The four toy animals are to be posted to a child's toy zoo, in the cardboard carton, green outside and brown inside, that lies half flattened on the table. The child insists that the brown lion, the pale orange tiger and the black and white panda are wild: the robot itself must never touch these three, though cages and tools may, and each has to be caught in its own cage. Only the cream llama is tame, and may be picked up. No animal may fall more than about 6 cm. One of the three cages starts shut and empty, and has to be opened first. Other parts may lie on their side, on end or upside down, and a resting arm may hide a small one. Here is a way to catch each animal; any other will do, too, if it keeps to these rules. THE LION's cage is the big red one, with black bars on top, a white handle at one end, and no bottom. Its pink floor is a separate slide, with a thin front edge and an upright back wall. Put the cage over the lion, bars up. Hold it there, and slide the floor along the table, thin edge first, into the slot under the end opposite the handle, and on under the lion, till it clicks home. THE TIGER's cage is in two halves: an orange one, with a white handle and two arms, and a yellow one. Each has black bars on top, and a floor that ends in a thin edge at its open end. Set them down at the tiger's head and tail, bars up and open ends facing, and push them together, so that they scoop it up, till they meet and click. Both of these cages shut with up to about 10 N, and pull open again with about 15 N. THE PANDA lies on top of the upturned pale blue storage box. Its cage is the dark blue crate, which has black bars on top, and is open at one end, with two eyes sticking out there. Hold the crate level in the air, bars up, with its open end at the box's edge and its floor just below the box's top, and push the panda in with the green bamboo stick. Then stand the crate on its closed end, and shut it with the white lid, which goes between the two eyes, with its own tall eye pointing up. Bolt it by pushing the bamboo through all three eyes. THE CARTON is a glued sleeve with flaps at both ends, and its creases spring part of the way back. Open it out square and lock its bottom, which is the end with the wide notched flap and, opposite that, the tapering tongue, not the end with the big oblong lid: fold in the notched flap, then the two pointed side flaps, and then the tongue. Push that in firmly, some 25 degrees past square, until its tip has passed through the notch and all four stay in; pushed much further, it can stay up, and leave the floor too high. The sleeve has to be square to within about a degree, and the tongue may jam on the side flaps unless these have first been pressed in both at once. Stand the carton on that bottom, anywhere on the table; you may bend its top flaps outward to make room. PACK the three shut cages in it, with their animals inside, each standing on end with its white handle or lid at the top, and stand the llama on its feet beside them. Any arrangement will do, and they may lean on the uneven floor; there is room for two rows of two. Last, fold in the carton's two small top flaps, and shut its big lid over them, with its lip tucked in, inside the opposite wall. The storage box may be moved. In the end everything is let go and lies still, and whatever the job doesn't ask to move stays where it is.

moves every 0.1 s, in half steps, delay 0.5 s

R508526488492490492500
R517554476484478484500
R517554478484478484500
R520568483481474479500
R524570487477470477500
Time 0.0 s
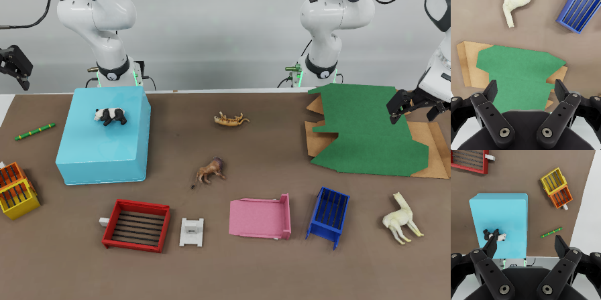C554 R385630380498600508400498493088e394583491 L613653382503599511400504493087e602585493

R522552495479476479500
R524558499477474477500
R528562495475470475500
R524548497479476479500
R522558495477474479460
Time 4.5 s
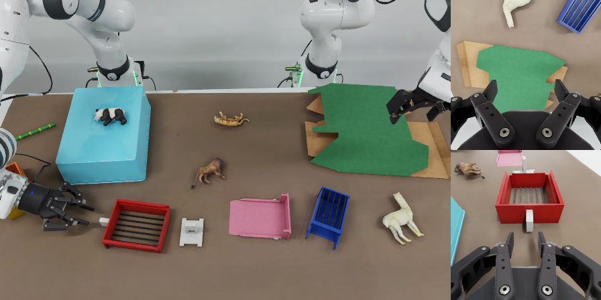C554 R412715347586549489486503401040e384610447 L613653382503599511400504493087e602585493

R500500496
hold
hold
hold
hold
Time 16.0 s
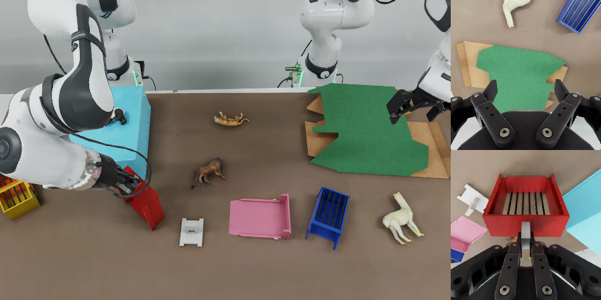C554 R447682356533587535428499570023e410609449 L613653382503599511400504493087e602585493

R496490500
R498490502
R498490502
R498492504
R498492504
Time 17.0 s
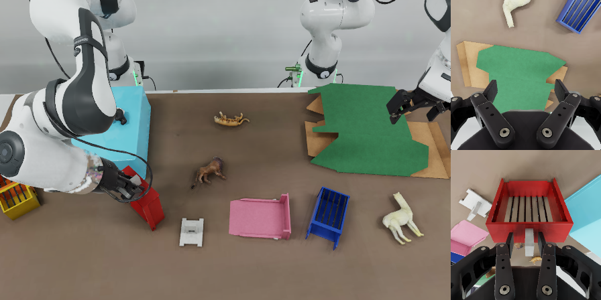C554 R447684355533588534429500570041e410610448 L613653382503599511400504493087e602585493

R486488492488500518500 L457534479498502500500
R498506502481500524500 L435552468496504502500
R506510506486500518500 L445546473
R508508518484500518500 L441550472
R501508524482500518500 L439550470496500502500
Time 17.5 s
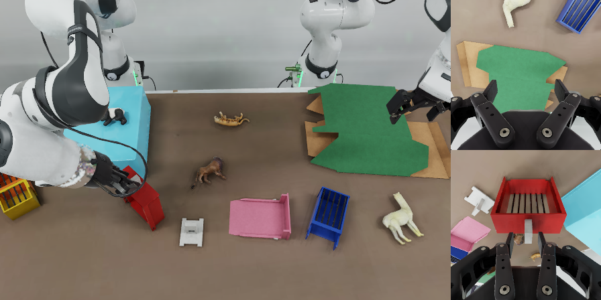C554 R445676353532589532429500570041e410609449 L613653382503599511400504493087e601585493

R497510524477500521500 L431554466
R497508528484500514500 L445542475
R499508530484500516500 L443544473496498502500
R495510528482500518500 L441546470496500504500
R493512526479502521500 L431552466494500504500
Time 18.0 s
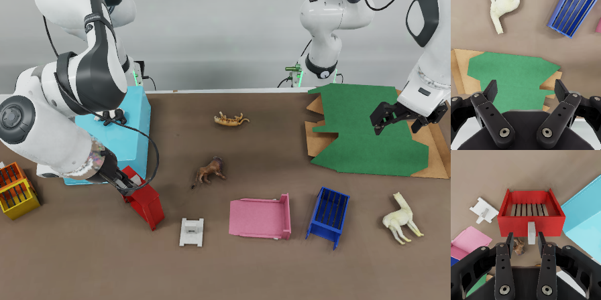C554 R446676351518596520429499570041e413604455 L602662377504599510400504497087e600586489

R497512526486500516500 L445542475
R499512528484500516500 L441544472496498504460
R495510524482500518500 L439546470496498504460
R493512522477502521500 L429552466496500504460
R495510524484502516500 L443542473498498502461
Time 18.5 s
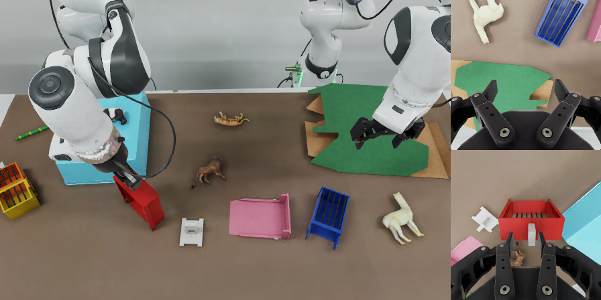C554 R446675352506599508428499570041e415598462 L593669372504600508400504499087e599588485

R497510526484500516500 L441544470498498502477
R493510524482500518500 L439544464496500502485
R493510522477500521500 L431548458
R495510522484500514500 L447536465
R497510524482500514500 L445540461496500502500
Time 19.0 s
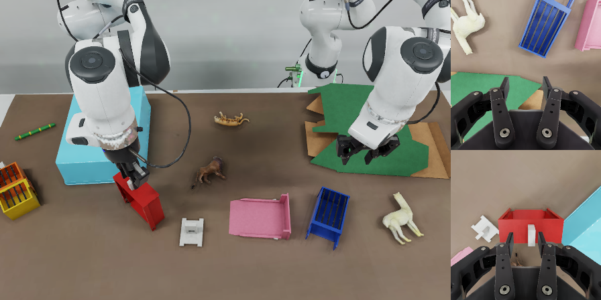C554 R448676354494600495429499570041e415594469 L582678368503600506400503501047e597590481

R493510522480500517500 L443542457
R491508522477500521500 L433548452494500502500
R495510522484500514500 L447536461
R497510522484500514500 L445540459
R491508520482500518500 L443542457496500498500
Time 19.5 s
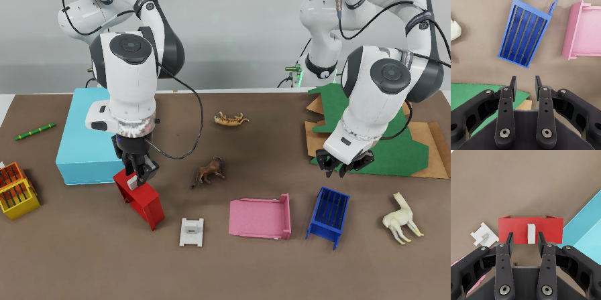C554 R449676355483597483428499570041e416591475 L572686364501600505400501502032e594593475

R490508518477500521500 L435546452494500498500
R493510520484500514500 L449538459494500498500
R495510520484500512500 L453538459
R492508516486500512500 L459532461494500498500
R490506514486500512500 L463528461494500498500
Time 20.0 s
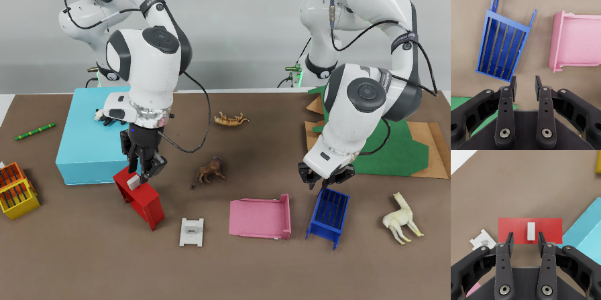C554 R450676356470591471428499570041e415589479 L561694359500600504400499504032e592597469

R492508516488500512500 L465526465
R492508516490500510500 L469522467
R490508514492500508500 L473518469
R488506514494500506500 L479514471
R486506512 L485510476
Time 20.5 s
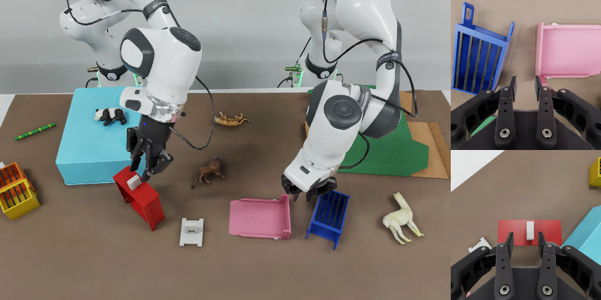C554 R450676357461583461428499570041e416588482 L552702355499600502400499505032e589602463

R488504516486500514500 L491506480
R490504518475500523500 L494502482
R495508526467500531500 L496500484
R499510532465502535500 L498498486
R495510528475502525500 L496500488
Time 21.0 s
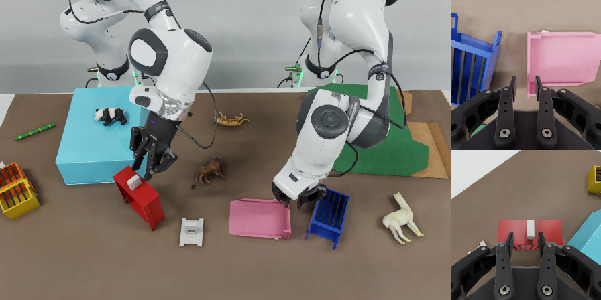C554 R451676358457579456428500569041e417588483 L548705352499600502400499506032e587605460

R492510518488502516500 L496502492
R486508506496502508500 L498502494
R482506500498504506500
R482506500
R482506500
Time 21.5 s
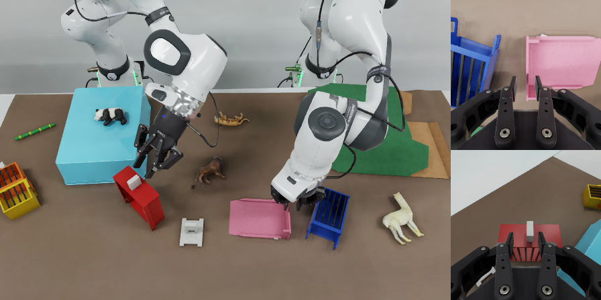C554 R453676360446560441427501569041e419588484 L547705351500600501400500505032e586606459

R486508500
R492508500
R496508500
R500504500
hold
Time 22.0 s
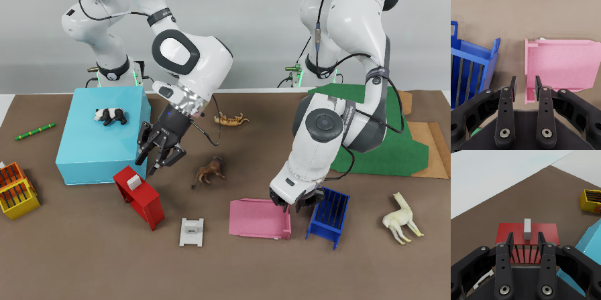C554 R452676361444557441428501569041e419588485 L547706350500600500400500505032e586607458

hold
hold
hold
hold
hold
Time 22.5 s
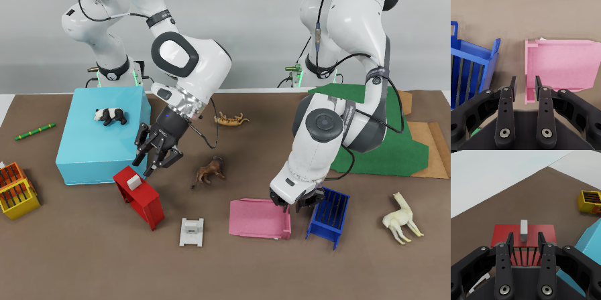C554 R451677361443557441428500570041e420588484 L547706350500600500400500505032e586607458

R488510486 L502514502
R479522473 L502528502
R479524473 L502528502
R481530469 L502536502
R485530470 L502536502
R489528470 L502536502
